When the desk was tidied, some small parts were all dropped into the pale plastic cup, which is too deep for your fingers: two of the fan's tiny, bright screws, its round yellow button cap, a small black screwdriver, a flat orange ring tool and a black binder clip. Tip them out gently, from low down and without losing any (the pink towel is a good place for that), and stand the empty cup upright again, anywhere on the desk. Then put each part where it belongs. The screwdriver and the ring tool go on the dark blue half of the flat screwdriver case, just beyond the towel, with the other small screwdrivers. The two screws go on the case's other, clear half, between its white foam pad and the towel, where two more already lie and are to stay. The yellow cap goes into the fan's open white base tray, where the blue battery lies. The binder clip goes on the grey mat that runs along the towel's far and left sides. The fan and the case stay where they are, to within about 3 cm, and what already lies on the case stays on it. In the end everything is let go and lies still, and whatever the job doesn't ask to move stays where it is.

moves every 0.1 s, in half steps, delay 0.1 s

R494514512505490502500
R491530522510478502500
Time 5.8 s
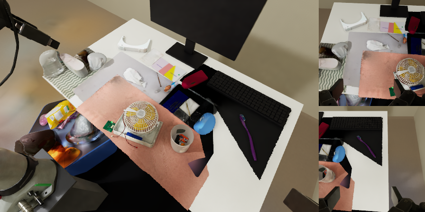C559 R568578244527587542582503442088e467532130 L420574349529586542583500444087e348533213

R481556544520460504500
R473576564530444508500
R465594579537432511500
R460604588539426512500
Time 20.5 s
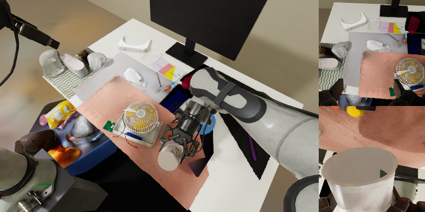C559 R509653282450545426586519453083e562561232 L420574349529586542583500444087e348533213

R506476439563516512490
R514482429572506512490
R522498427582488509490
R525512432589478506490
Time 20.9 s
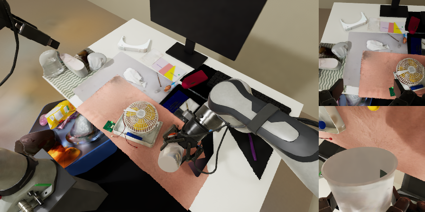C559 R509649280437558449577543453083e574555211 L420574349529586542583500444087e348533213

R523520438594470506490
R523522442595468508490
R522524445596468509490
R520522450596470511490
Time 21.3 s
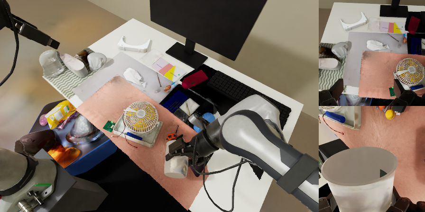C559 R514650276437573474577562488083e578550187 L420574349529586542583500444087e348533213

R513518454596470514490
R503512461598472519490
R496506469600470523490
R491502476602472526490
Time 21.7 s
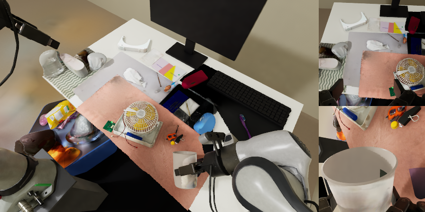C559 R522654270437577499574561529083e578553163 L420575349529586542583500444087e348533213

R487500482602472528490
R484498485603472530490
R483494488602472528490
R484492490604472527490
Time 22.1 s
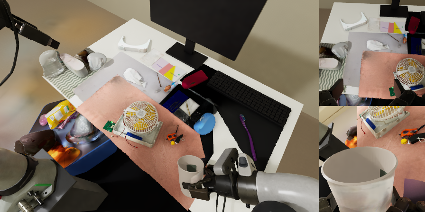C559 R526656266427565523561545566083e575571140 L420575349529586542583500444087e348533213

R484490490596474525490e445642418
R489492492588474522490e454618447
R488502494569480518490
R486510494550482516490
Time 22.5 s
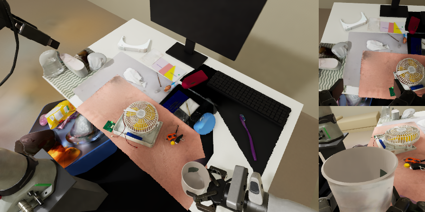C559 R528656264419543539548513587083e567590126 L420575349529586542583500444087e348533213

R480524496530488512490e510516515
R477532498517492512490e523492524
R474536497509494509490
R476540496503496505490
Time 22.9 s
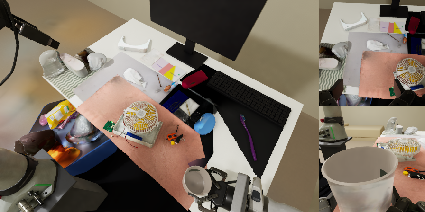C559 R529660265415533541544500590083e567597126 L420575349529586542583500444087e348533213

R478530491e528458526
R480516490e520458519
R481510485
R483512479
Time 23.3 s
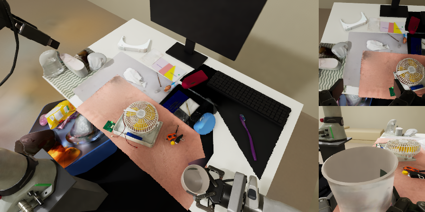C559 R528663267414530542543498590083e569597129 L420575349529586542583500444087e348533213

R482512477
R482512476
R484512477495496498490
R486514476494496496490
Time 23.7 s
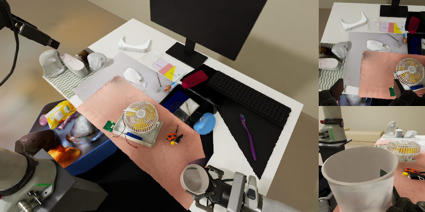C559 R527662267414528542543498590083e570596130 L420575349529586542583500444087e348533213

R491514478493498495490
R498512481496498495490
R502512486
R505510491
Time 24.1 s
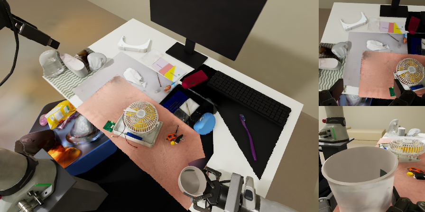C559 R525663265413530540542500591083e571592131 L420575349529586542583500444087e348533213

R507510497
R506508499
R507508501
R507508501
R507508501
R507508501
R507508501
R507508501
R507508501
R507508501
R507506501500502500514 L520516490496498502500
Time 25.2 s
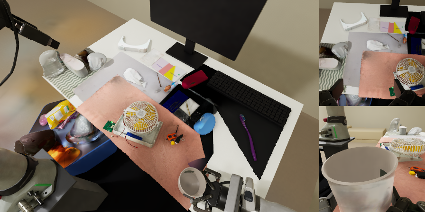C559 R525663264413531540542500591083e571591131 L420575349529586542583500444087e348533213

R507506501500502500505 L540534481493498503500
R507506501500502500505e509480509 L577562465487494506492
R507506501e511474513 L608586452484492508492
R516494501 L631602445479490508486
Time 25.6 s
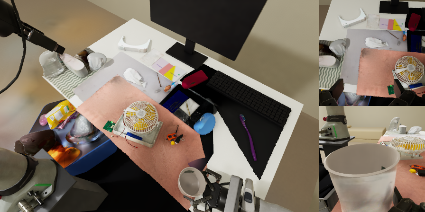C559 R525665263414531540542500591088e571590130 L424579346526588540583500445084e349532214

R524484499 L639612444478490509493
R532480498 L642616445478490509488
R538476495e504472505 L642616445476490509494
R553466486e499468498 L644614444475490508489
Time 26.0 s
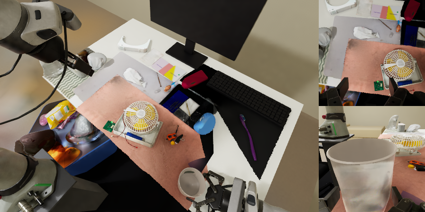C559 R529666262415532541543500590088e571586131 L442595337519592534586501449070e354523222

R566458475 L648612444475490508494
R576446470500500500500 L650608443473488509489
R580432468498504496500 L654610441473488509494
R581402465494514487500 L656612440470488508488
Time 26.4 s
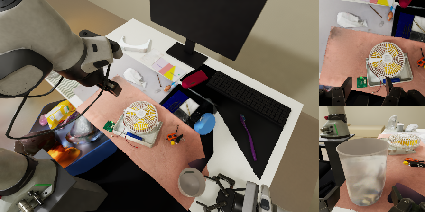C559 R538663258415533541543501590088e570580130 L460611328512596526588501453059e367511236

R579376462488524479500 L655612443470488508493
R573358458481532474500 L652614447470488508488
R563350452475536472500 L650614452473488509494
R545374456476532474500 L647616456476488509489
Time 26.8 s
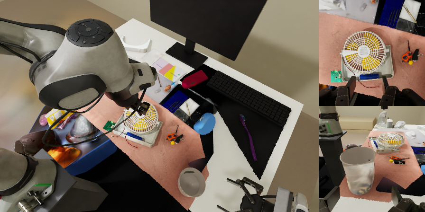C559 R553648255424544548553499585088e562568123 L481627317507599514590500457047e386505255

R534400464480528476500 L649620455476488509494
R516438479487520486500 L637618458478488509492
R506462495493514495500 L626618462480490505500
R502476504498510501500 L608618466487494504500
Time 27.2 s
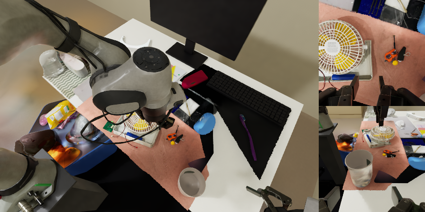C559 R558635248436558550561499579088e548553117 L499643310501600504592500462038e405508280

R503478510502508504500 L594614470493496503500
R503476512503508505500 L577600476
R505476511503508505500 L565586482
R504476509504506503500 L544552494
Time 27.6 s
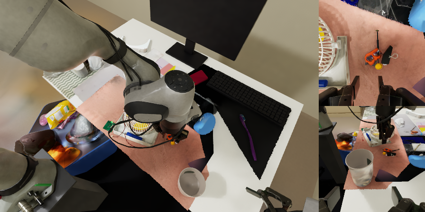C559 R558635248437559550562501578088e547551117 L511660304499600498593500463036e419519295

R503480507 L528526502
R503482505 L516506510
R500486504 L511496513505498497500
R497490504 L507494510505500497500
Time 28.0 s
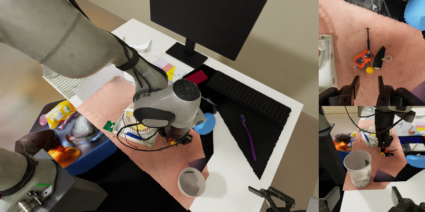C559 R559633249438559551564501577088e546551117 L515665303499600497593500464036e425524298

R495492504 L504496509505500497500
R495494504 L503496505
R496496502 L502498504
L498498501
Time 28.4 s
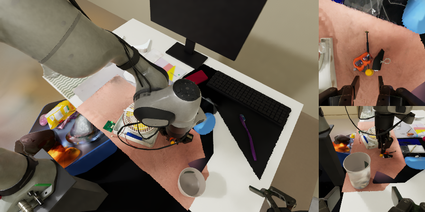C559 R559632249438558553564500576088e546552116 L516665304500600499593500464036e425524298

R499502498
R500506496
R500506496 L498496501
R500508496 L496496502
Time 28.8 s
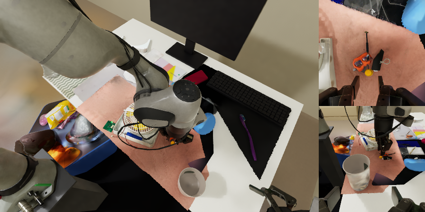C559 R558631250437557553565499576088e546553116 L516665304500600499593500464036e425524298

R500508496 L496496502
R501506497 L496496502
R503506496 L498496501
R503506496 L497498499
R503506496
R504506498 L497500499
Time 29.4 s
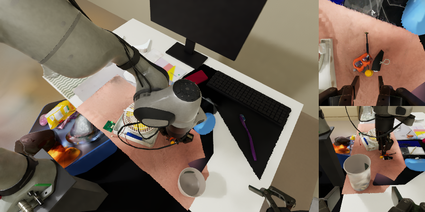C559 R558632250437556553564500576088e546553116 L516665304500600499593500464036e425524298

R504504498 L495500498
R504504498 L495500498
R504504498 L494518496501502502495
L495536494501502502495
L497544495500502500494
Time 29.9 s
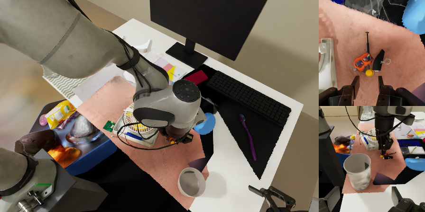C559 R558632249437557553564500577088e546553116 L515665304500600500593500463034e425524298

L501550493
L505552493
L510556493
L512546492
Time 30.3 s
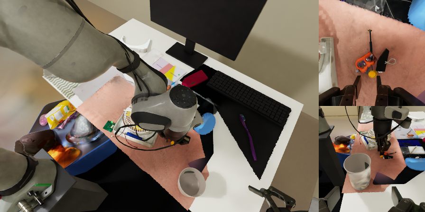C559 R558632249437557553564500577088e546553116 L513668304500600502593501463030e426524297

L513538494
L515528495
L516522497
L516520497
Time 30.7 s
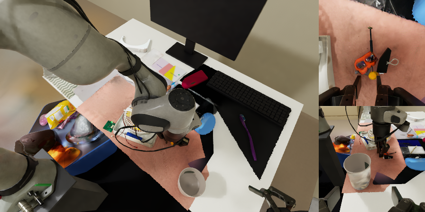C559 R558632249437557553564500577088e546553116 L513672304500600501593501462030e428526298

L516520497
L514520498497500499469
L514516498497500499469
L511512499498500501470
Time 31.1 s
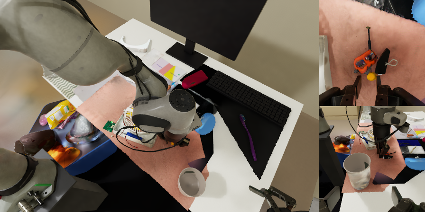C559 R559632249437557553564500577088e546553116 L514673303500600501593500463022e428527299

L506506499498500501485
L499506498498500501485
L494506496499500503485
L492484497
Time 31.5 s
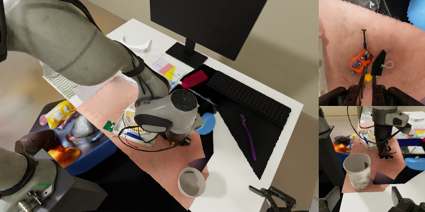C559 R558632249437557553564500577088e546553116 L516674304501600500593499463015e429528300

L494462496
L492444497
L494426496
L491428500
L486436502
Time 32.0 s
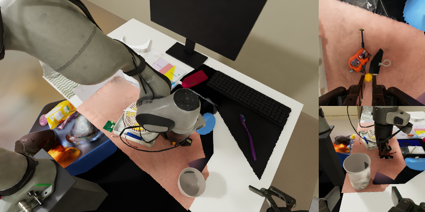C559 R558632250437557553564500577088e546553116 L517671303500600500593500463015e429528299

L481448502
L479458499
L479464497
L481468498
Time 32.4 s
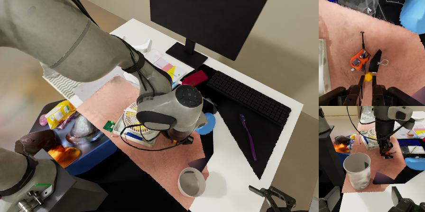C559 R558632249437557553564500577088e546553116 L517668303500600500593500463015e427526299

L485472501
L489478501
L496488500
L500496500
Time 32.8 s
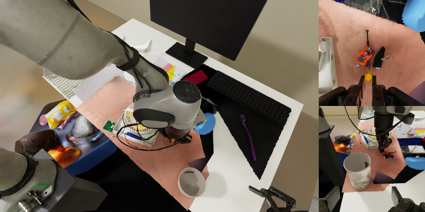C559 R559632249437558552564500577088e546553116 L515664303499600500593501463015e425523297

L504502498
L506506499
L506506499
L506506499
L506506499
L506506499
L506506499
L506506499
L506506499
L486494507
L466480512
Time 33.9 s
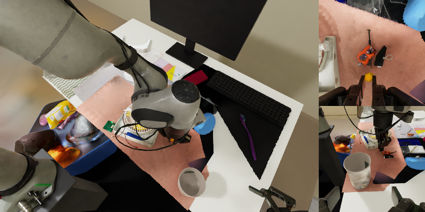C559 R559632249437558552564500577088e546553116 L514663303499600500593501463015e424522296

L445472520499484498490
L427464524502466499490
L418464524504438498490
L416466523508416498490
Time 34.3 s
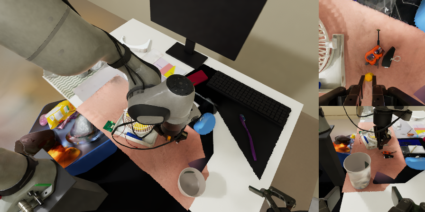C559 R559632249437558552564500577088e546553116 L511663305499600497595500468015e422521297

L419472521509406500490
L423478519509406500490
L417490522508432498490
L411500523508456498490
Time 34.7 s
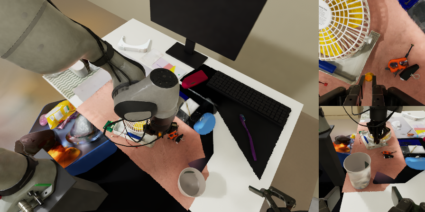C559 R559632249437558552564500577088e546553116 L501661308499600497599501510015e416516293

L422516518508478498490
L438528514506486499490
L461534508506492499490
L480538505506496499490
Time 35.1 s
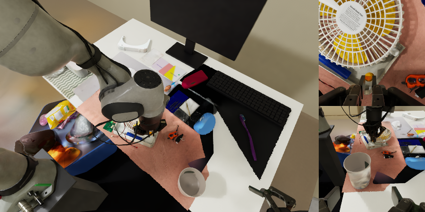C559 R559632249437558552564500577088e546553116 L490665311499600497596502527015e414515291

L492538502506498499490
L498540501506500499490
L501530502
L502518504
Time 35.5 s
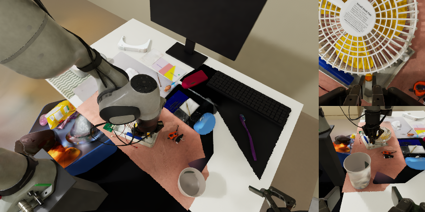C559 R559632249437558552564500577088e546553116 L488670310499600497596502529015e416516293

L503508505
L503502507506500499490
L504500509506500499514
L504502509506500499506
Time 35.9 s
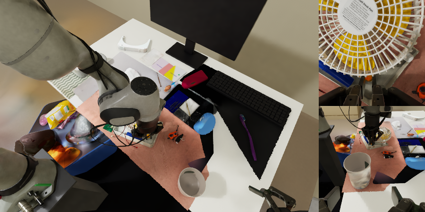C559 R559632249437558552564500577088e546553116 L488672310499600497596502529015e417517294

L503502507505500497506
L504502503
hold
hold
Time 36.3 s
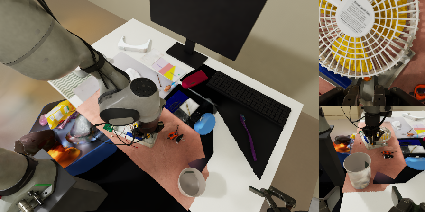C559 R559632249437558552564500577088e546553116 L489672311500600500596500529021e417517294

hold
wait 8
L497474499
L497450499
L512426501
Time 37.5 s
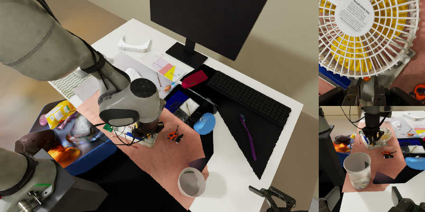C559 R559632249437558552564500577088e546553116 L489672311500600500596500529021e417517294

L526406503
L539410503499514503500
L552424502499530503500
L547448500499556503506
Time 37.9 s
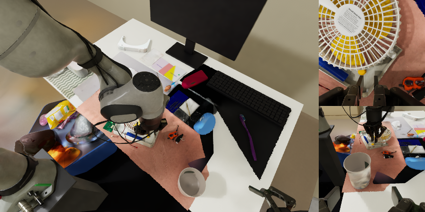C559 R559632249437558552564500577088e546553116 L493664312501600501597499526021e414514291

L539468497496576502506
L532482498495600504512
L530488499495616504507
L535492503495628504512
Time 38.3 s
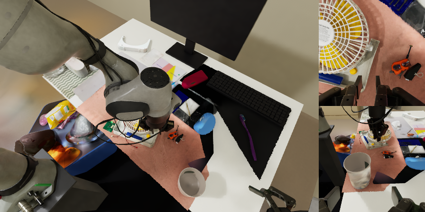C559 R559632249437558552564500577088e546553116 L498660312501600502600499495027e414514290

L539496503497634504506
L542498504497630504511
L544500503497624504505
L550508502497604504507
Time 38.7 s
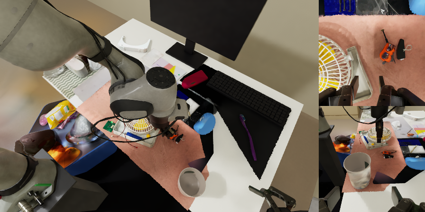C559 R559632249437558552564500577088e546553116 L502659312501600502570500429042e415515293

L555516504497586504500
L564528504495554504500
L571536504495532503500
L557530503495516503500
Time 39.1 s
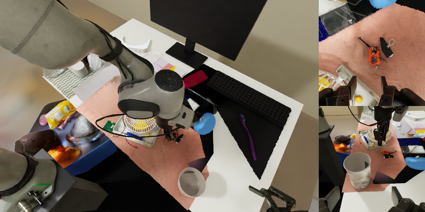C559 R559632249437558552564500577088e546553116 L508662312501600502537501407047e418519298

L541520502497510504500
L524508504497506504500
L514496506500504504500
L511488508
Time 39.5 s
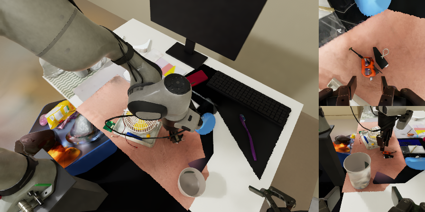C559 R559632249437558552564500577088e546553116 L513667311501600499534499406047e422524302

L509488509502504504500
L510490506
L505494502
hold
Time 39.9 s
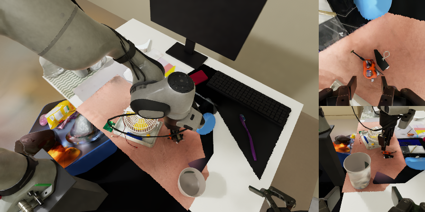C559 R559632249437558552564500577088e546553116 L514665313500600500533500405047e422524302

hold
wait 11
L498516496497504499500
L497532495497510499500
L497542495499510498500
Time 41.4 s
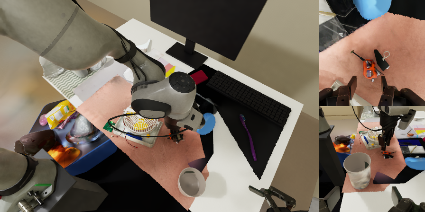C559 R558632249437557553564500577088e546553116 L514666313499600500531500405047e423525302

L500546496499508498500
L504544500
L506540504
L509526509505504497500
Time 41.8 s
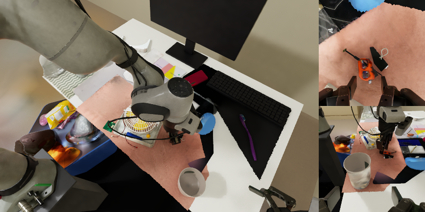C559 R558632249437557553564500577088e546553116 L512672311498600497529498404046e425527303

L510514511505504497500
L512504512507504497500
L513500514507504497500
L513500514507502497500
